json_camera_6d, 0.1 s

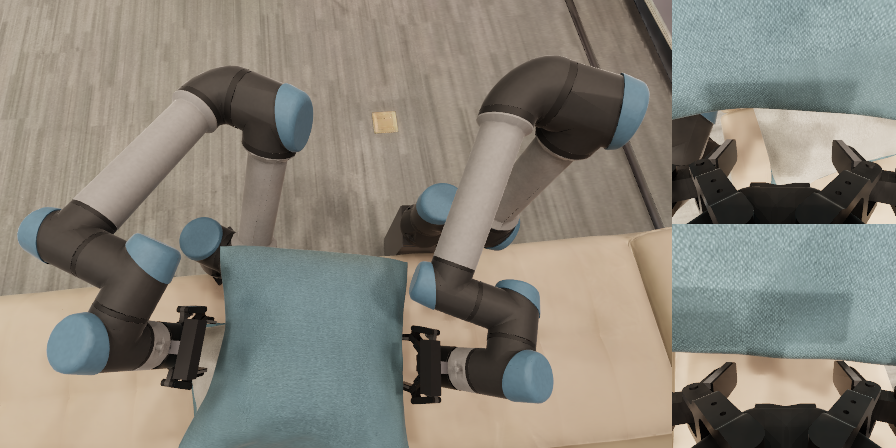R 144 299 771, -54 23 81, 7 -95 31, 85. L -262 246 714, 24 32 92, -8 95 -31, 85. Camera 1534, 0 -30 -95
{"right": {"position": [0.144, 0.299, 0.771], "rotation": [-0.838, -0.228, -0.496, 0.072, -0.947, 0.314], "gripper": 0.085}, "left": {"position": [-0.262, 0.246, 0.714], "rotation": [0.967, -0.001, -0.254, -0.081, 0.947, -0.312], "gripper": 0.085}}

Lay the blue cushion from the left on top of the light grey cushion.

{"right": {"position": [0.131, 0.302, 0.761], "rotation": [-0.846, -0.206, -0.492, 0.052, -0.950, 0.309], "gripper": 0.085}, "left": {"position": [-0.270, 0.264, 0.712], "rotation": [0.962, -0.041, -0.270, -0.047, 0.949, -0.311], "gripper": 0.085}}
